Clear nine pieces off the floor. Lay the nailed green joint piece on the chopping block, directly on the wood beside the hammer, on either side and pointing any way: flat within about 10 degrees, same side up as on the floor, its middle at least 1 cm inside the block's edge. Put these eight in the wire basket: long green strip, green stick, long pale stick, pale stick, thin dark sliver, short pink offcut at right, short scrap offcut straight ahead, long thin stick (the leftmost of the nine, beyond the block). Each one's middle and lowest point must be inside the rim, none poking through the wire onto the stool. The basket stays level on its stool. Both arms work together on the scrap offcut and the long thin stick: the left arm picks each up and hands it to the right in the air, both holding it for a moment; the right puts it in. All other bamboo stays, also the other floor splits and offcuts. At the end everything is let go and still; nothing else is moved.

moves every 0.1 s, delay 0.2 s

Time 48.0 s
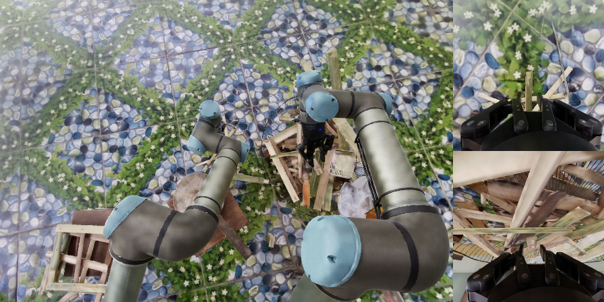C574 R587716301528570434592499538042 L489783344503600497568500573040

R519460516508500503500
R538459516513500506500
R557460516519500507500
R561466514519500508500
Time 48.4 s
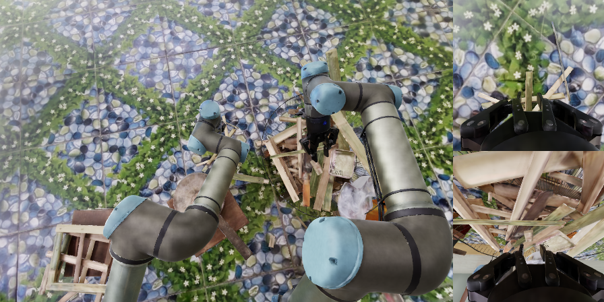C574 R590707305526573437592500538042 L489783344503600497568500573040

R564470512521500508500
R565470512521500509500
R564471511520500508500
R563471511520500508500
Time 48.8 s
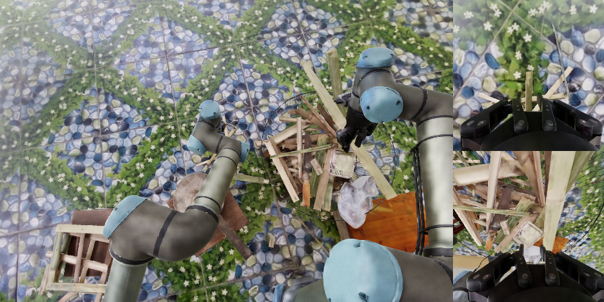C574 R612695311518589457592500538042 L489783344503600497568500573040

R553476509516500506500
R544480507514500506500
R524489504507500503500
R511494502504500501500
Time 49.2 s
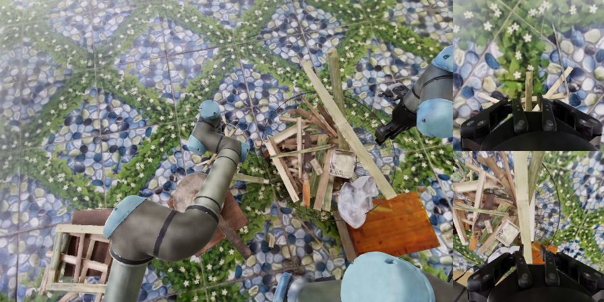C574 R633686315509597479592500538042 L489783344503600497568500573040

hold
hold
hold
hold
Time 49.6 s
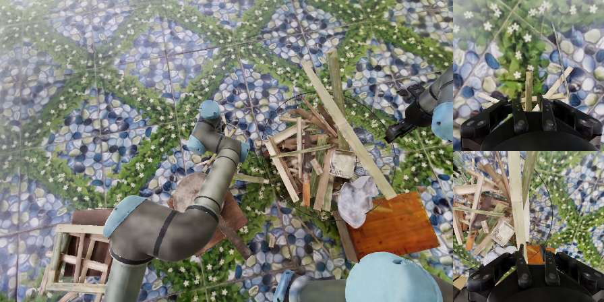C574 R637684315507598483592500538042 L489783344503600497568500573040

L500512501
L501524501500499500500
L501529502
L501524501
L501518501
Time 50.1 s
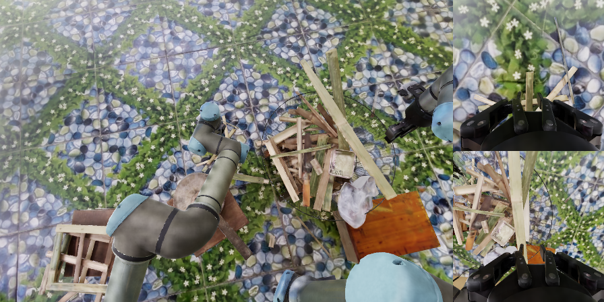C574 R637684315507598484592500538042 L489788344503600497567501574040

L501514501
L501507502
L501502501
L501499501500500499460
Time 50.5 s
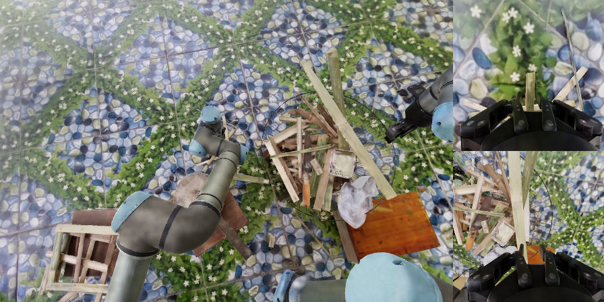C574 R637684315507598484592500538042 L489795344503600497567501574040

L501499501500500499460
L501498501500500500462
L501499501500499500480
L501499501500499500480
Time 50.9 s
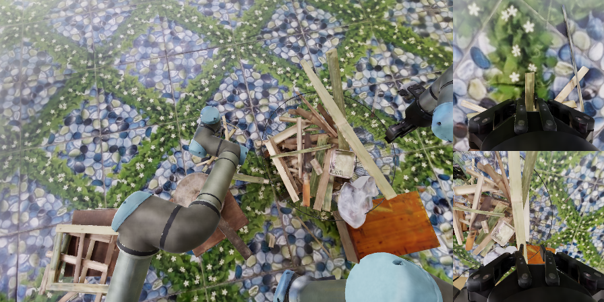C574 R637684315507598484592500538042 L489795344503600497567500574021

L501499501500500500480
hold
hold
hold
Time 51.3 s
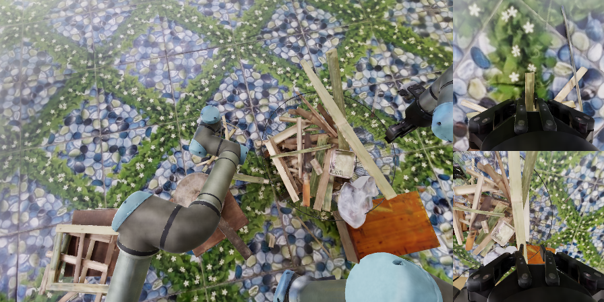C574 R637684315507598484592500538042 L489795345503600497567500574021

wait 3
L500488500
L500475500
L500451498499500498490
L500436496498501497490
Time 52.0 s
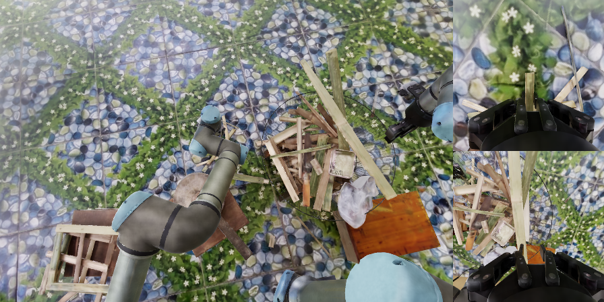C574 R637684315507598484592500538042 L489794344503600496567501574021

L499425492496502495490
L498424490496503494490
L499423487494503492490
L500423486494503491490
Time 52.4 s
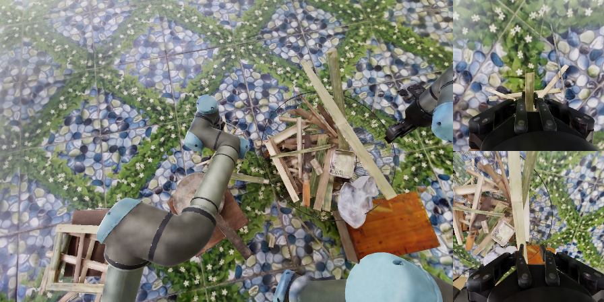C574 R637684315507598484592500538042 L489772342507600493568501573021

L502423485494502491490
L504423485494501491490
L510425484494499493490
L515426483494497494490
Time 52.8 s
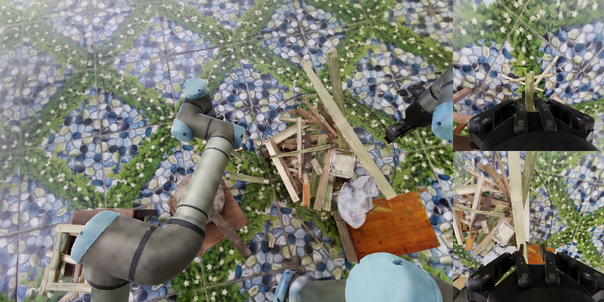C574 R637684315507598484592500538042 L490745337517597484570499571021

L528432482495490499490
L539437483496486502490
L554450484498479508490
L560458485499476510490
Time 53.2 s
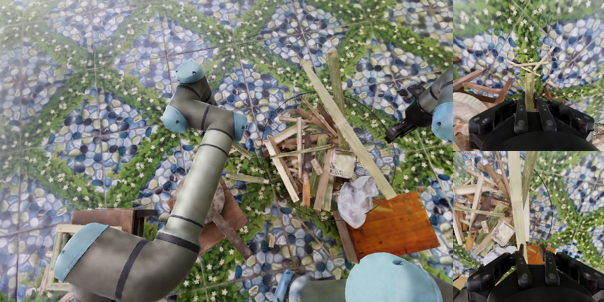C574 R637684315507598484592500538042 L497720331523595479565501576021

L567469486501472513490
L568474487502471514490
L571481488504469515490
L572484488505469514490
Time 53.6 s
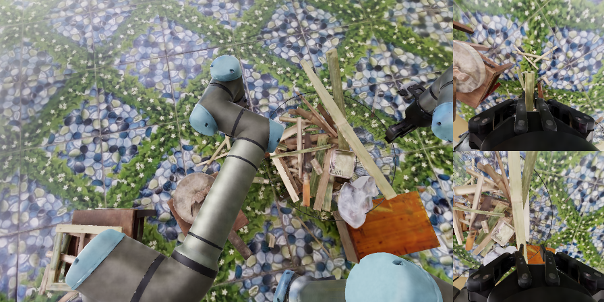C574 R637684315507598484592500538042 L519707325516597483538509592021

L572497489506468513490
L571505489507469513490
L554522492506475510490
L537532494504483507490
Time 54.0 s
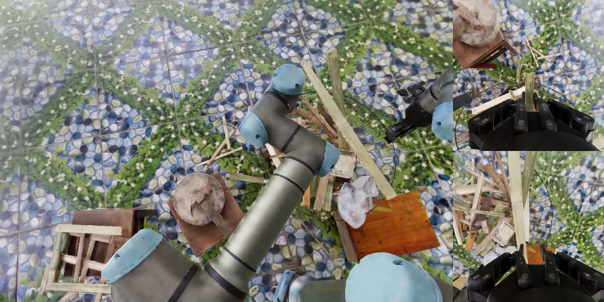C574 R637684315507598484592500538042 L545703321503600494498506600021

L516535497502492503490
L508530498501497501490
L500517499
L500508500
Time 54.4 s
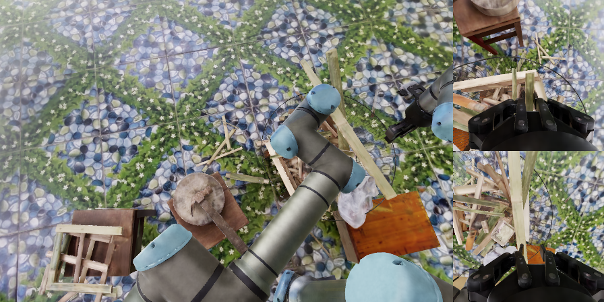C574 R637684315507598484592500538042 L558713319496600498478501597021

L499501500500500500517
L499500500500500500517
L499500500500500500517
L500499500500500500507
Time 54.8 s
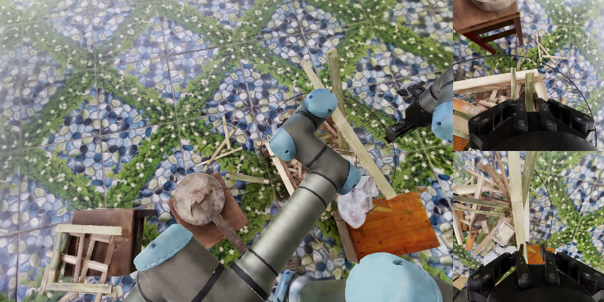C574 R637684315507598484592500538042 L558716319496600499478500598025

hold
hold
hold
L498483502
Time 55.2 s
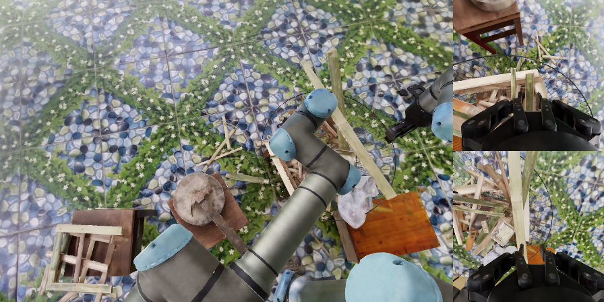C574 R637684315507598484592500538042 L558716319496600499478501598037

L496466504500501500500
L476458518500506500483
L457464530501510500483
L440485542501513500484
L438503543501513501500
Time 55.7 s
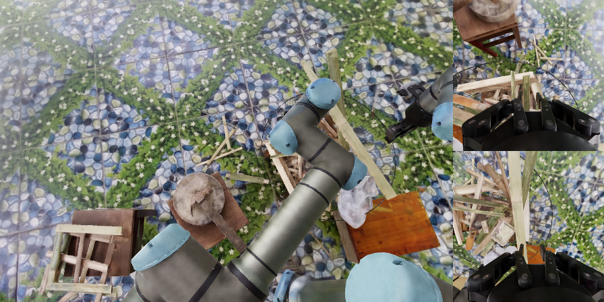C574 R637684315507598484592500538042 L554705323496600499482501598028

L439523544501514501500
L442532543502514501500
L446544541502513501500
L449549540502513502500
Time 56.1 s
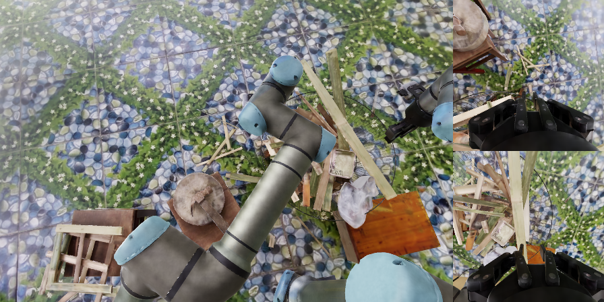C574 R637684315507598484592500538042 L532706338495600501499499600020

L453555538502512502500
L455556537503512502500
L456559535503512502500
L457560534502512502500
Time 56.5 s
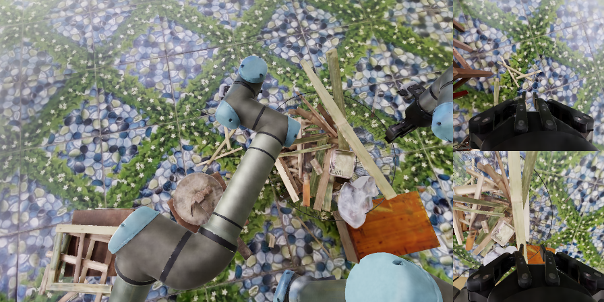C574 R637684315507598484592500538042 L514723352494600505515496599020

L459562534502511502500
L461563534502511502500
L465565532502511503500
L467567531502511503500
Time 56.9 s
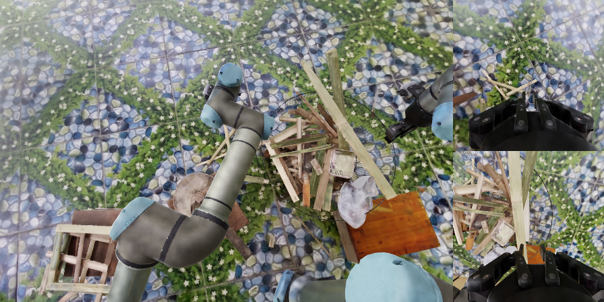C574 R637684315507598484592500538042 L499744365493599509529493595020

L474569526502508503500
L479569523502507503500
L491558514502505503500
L497549508501503503500
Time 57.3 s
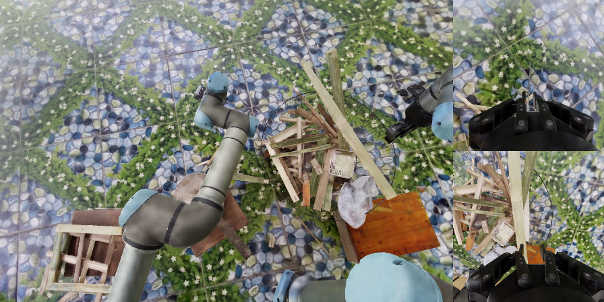C574 R637684315507598484592500538042 L488768375491599513541492591020

L501527502
L502513500
L501502499
hold
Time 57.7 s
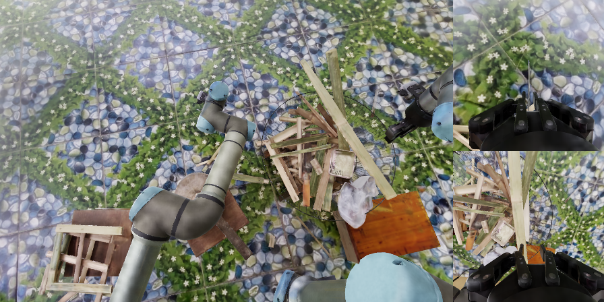C574 R637684315507598484592500538042 L486782379489598515545492589020

hold
hold
L503512501
L506524502500499500500
L507530502
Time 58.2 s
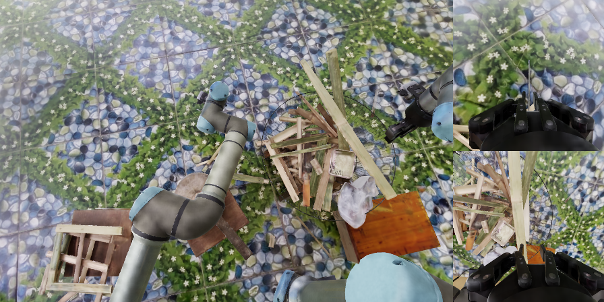C574 R637684315507598484592500538042 L486783378488598515545492589020

L506527501
L504520499
L503517499
L501509499
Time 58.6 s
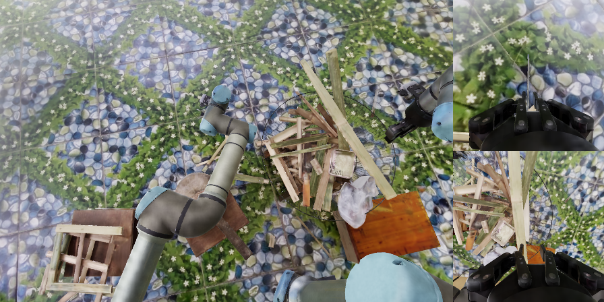C574 R637684315507598484592500538042 L489792379488598515544492590020

L500506500
hold
hold
L499502499
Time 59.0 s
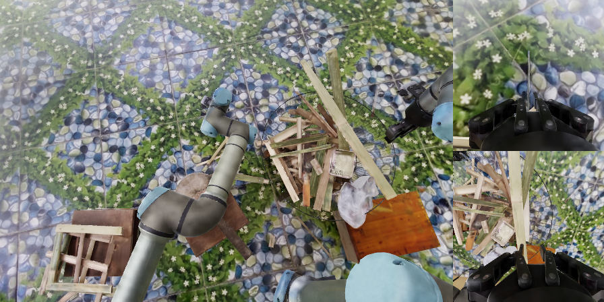C574 R637684315507598484592500538042 L489794379488598515544492590020

L499502499
L500501499
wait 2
L500501499
hold
L500500500501499500480
L500499500501500500480
L500500500500500500482
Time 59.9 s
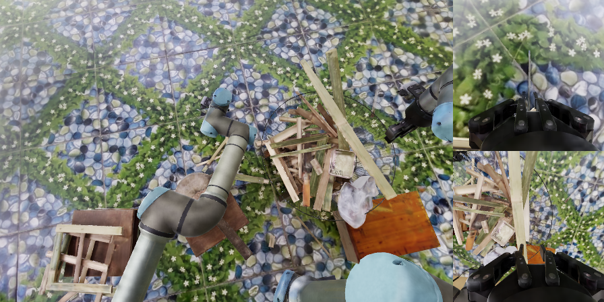C574 R637684315507598484592500538042 L489795379488598515544492590019

L500496500500500500495
L501496502500500500495
L500498499500500500495
L501497502
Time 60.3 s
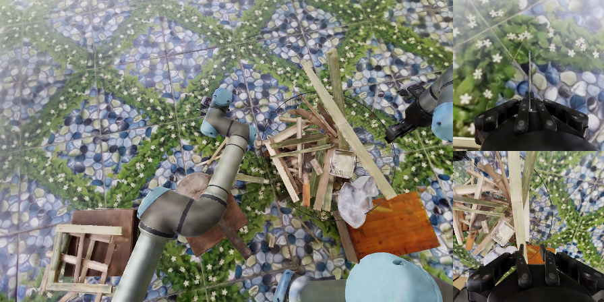C574 R637684315507598484592500538042 L489795379488598515543492590005

hold
L501497501
L500499500
hold
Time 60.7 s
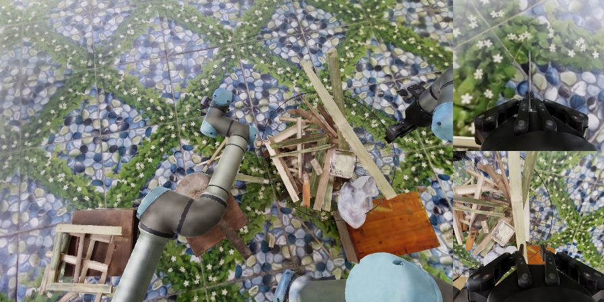C574 R637684315507598484592500538042 L489795379488598515543492590005

L501497502
hold
hold
hold
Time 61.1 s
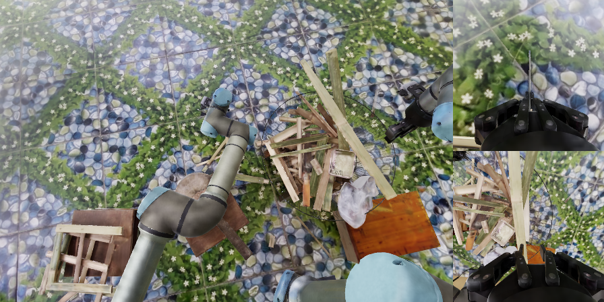C574 R637684315507598484592500538042 L489794379488598515543492590005

hold
L495488501
L491475502
L487451500500498498495
L486437498500495496495
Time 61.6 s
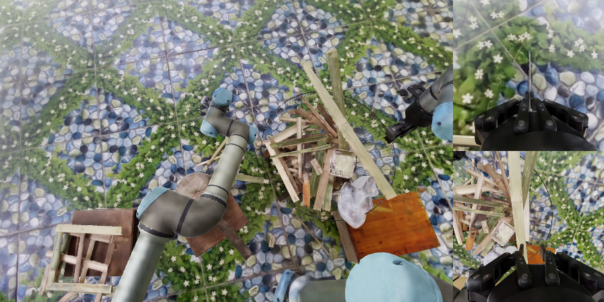C574 R637684315507598484592500538042 L489792379488598515544492590005

L495426492499491493495
L504424488499489492495
L516425483498487491495
L520427481498485491495
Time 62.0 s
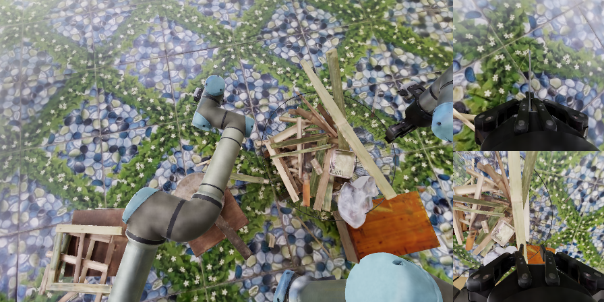C574 R637684315507598484592500538042 L486770377493599514537490592005

L527429479497484491495
L531431476497484492495
L535434474497485493495
L536436473496485494495
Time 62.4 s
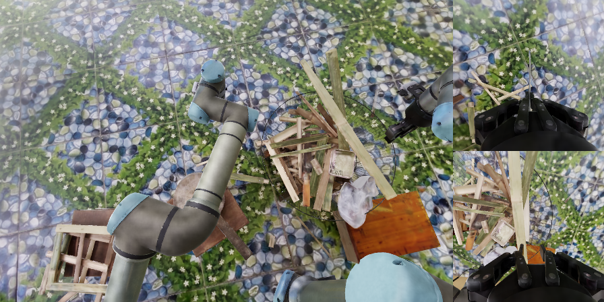C574 R637684315507598484592500538042 L494744370502599510518489598005

L540440470496486495495
L544443468496486496495
L550451463496488498495
L552458460496490500495
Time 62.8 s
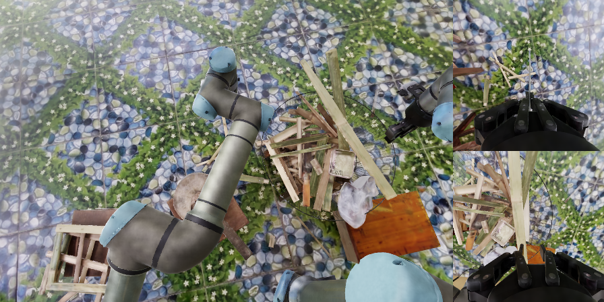C574 R637684315507598484592500538042 L507721360507600507499494600005

L555467456496493503495
L557472455497494505495
L559480454497495506495
L560482454497495507495
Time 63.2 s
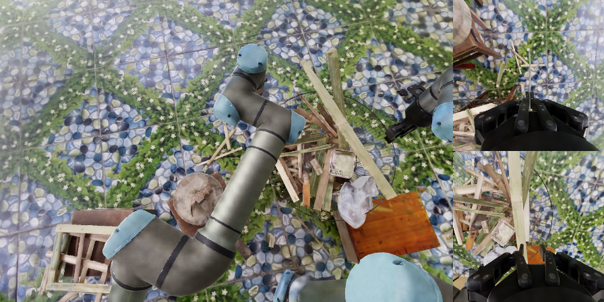C574 R637684315507598484592500538042 L527706346506600502487498599005

L561488453497496508495
L561492453498497508495
L561507454498498509495
L561515457498498510495
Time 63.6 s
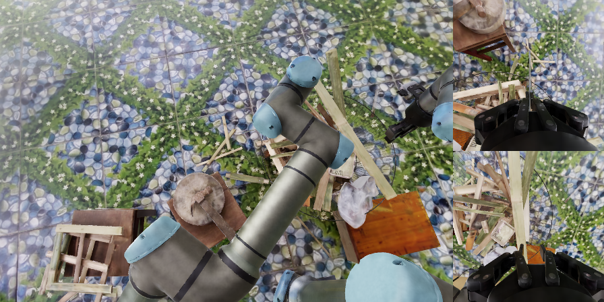C574 R637684315507598484592500538042 L549700329497600499481501598005

L549528468498498510495
L537537477499499509495
L518538489499499506495
L510533494500500503495
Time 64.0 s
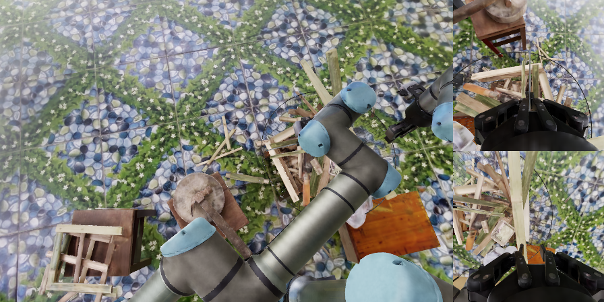C574 R637684315507598484592500538042 L569706315486599496479501598005

L502519500
L500510499
L500499501500500500517
L499501500500500501517
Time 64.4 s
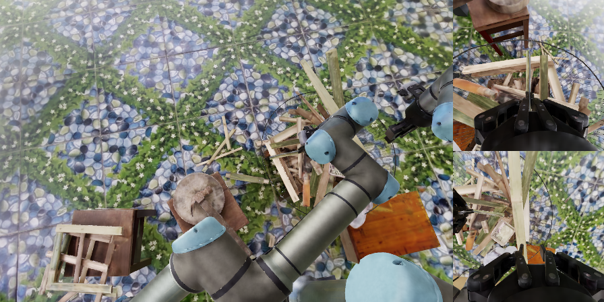C574 R637684315507598484592500538042 L572716313482598496479500598005

L500500501500500500517
L500502500500500501505
hold
hold
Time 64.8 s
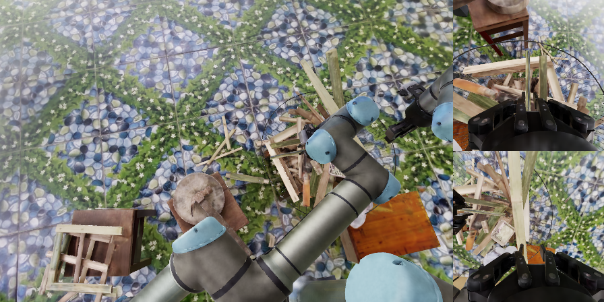C574 R637684315507598484592500538042 L572715313482598496479500598022

hold
hold
L498485502500499498500
L495470504500498497500
L475460515501492493512
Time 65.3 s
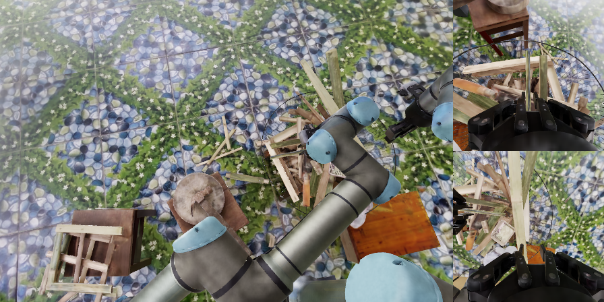C574 R637684315507598484592500538042 L572715313481598496479500598022

L458459525502486490512
L441473535502479489510
L439484538502476491500
L436499540501473494500
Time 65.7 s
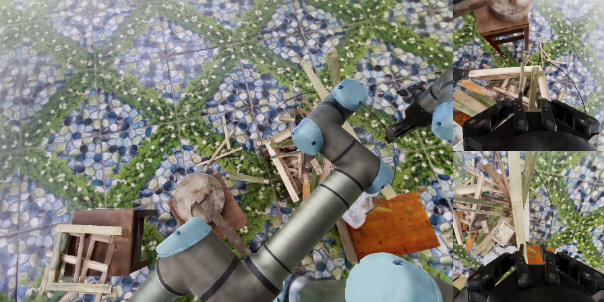C574 R637684315507598484592500538042 L563704319490599495468501595035

L437503540501473495500
L440514540501472495500
L441523540500471496500
L447535537500471497500
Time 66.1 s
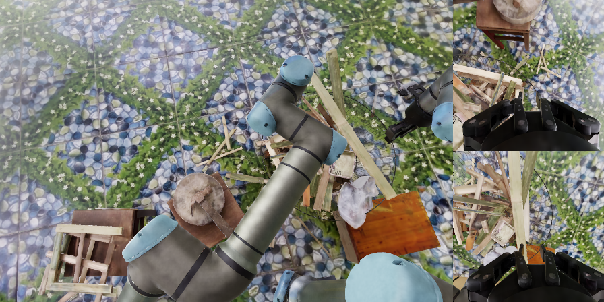C574 R637684315507598484592500538042 L541703333500600496439504579034

L451544536499471498500
L459554532500472498500
L462558530499472498500
L466562527499474498500
